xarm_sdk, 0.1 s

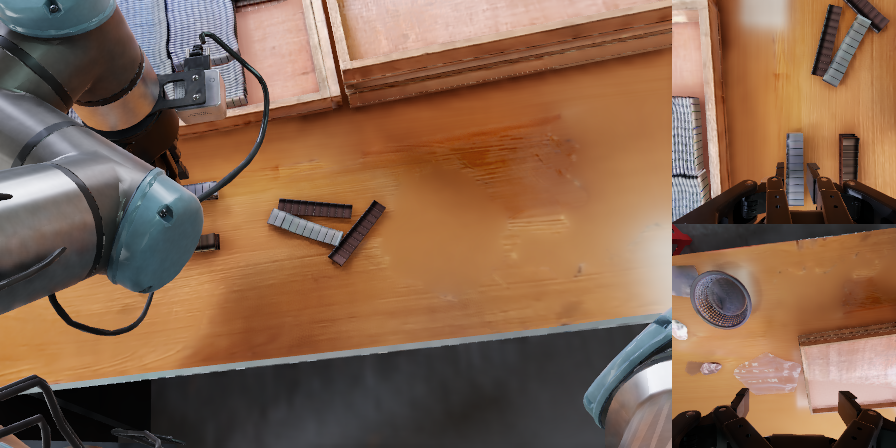R 374 -361 412, 48 1 -88, -2 100 0, 88. L 348 254 31, -1 0 -100, -99 -14 1, 26. Camera 7 5 713, 39 10 -91, 4 -100 -9
right.set_servo_cartesian([373.9, -361.1, 411.9, -179.8, 28.6, -178.8])
right.set_gripper_position(849)
left.set_servo_cartesian([348.1, 254.0, 30.7, 179.7, 0.2, -81.9])
left.set_gripper_position(254)

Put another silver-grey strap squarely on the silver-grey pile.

right.set_gripper_position(850)
left.set_servo_cartesian([349.0, 253.2, 56.6, 179.7, 0.2, -81.9])
left.set_gripper_position(250)
